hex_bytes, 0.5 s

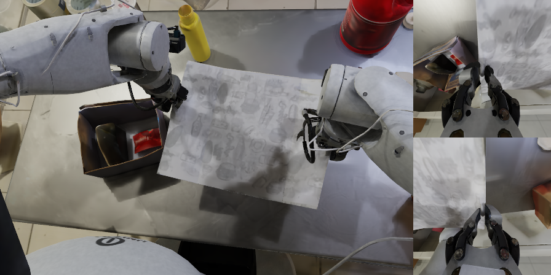R 130 703 169, 0 100 -2, 96 0 -29, 9. L -202 698 290, 0 100 -1, 98 -1 -22, 9. Camera 863, -17 95 27, 98 18 0

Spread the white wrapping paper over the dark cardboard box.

80578D67F7FD80B7DFFFF7CB7896808158027DAFFF
